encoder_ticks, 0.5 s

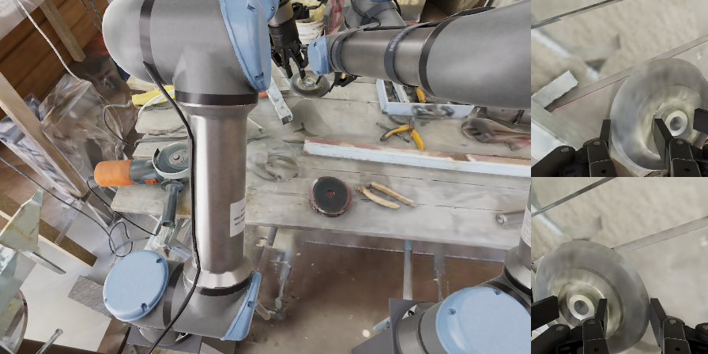R joints -63 -120 -92 -45 102 48, 658 -31 107, 10 28 -95, -33 -89 -30, 39. L joints -91 -127 -73 -76 74 19, 690 58 113, -11 -28 -95, -33 -90 30, 39. Camera -114 9 764, 54 12 -83, 13 -99 -6
1331,685,1003,1533,3209,2593,39,1011,605,1215,1186,2888,2264,39

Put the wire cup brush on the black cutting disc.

1341,728,938,1562,3208,2602,39,1001,646,1144,1216,2883,2257,39
